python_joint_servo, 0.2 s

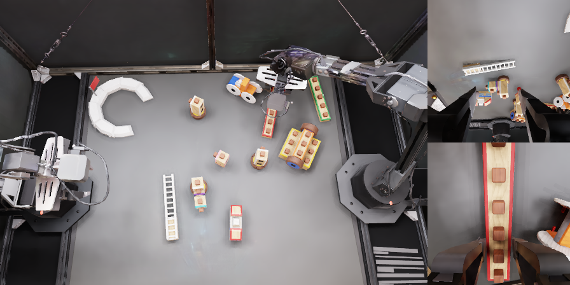R joints -49 21 13 -1 56 -123, 323 -211 19, 0 0 -100, 26 97 0, 31. L joints -3 -51 40 2 76 -3, -2 292 235, 0 -42 -91, 100 -3 1, 51. Camera -146 0 925, 31 0 -95, -3 -100 -1
right.servo_j([-0.849, 0.359, 0.235, -0.020, 0.982, -2.149])
right.gripper.move(0.031)
left.servo_j([-0.060, -0.882, 0.699, 0.030, 1.334, -0.057])
left.gripper.move(0.051)

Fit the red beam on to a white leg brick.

right.servo_j([-0.848, 0.326, 0.220, -0.018, 1.010, -2.148])
right.gripper.move(0.000)
left.servo_j([-0.060, -0.861, 0.698, 0.036, 1.328, -0.068])
left.gripper.move(0.052)
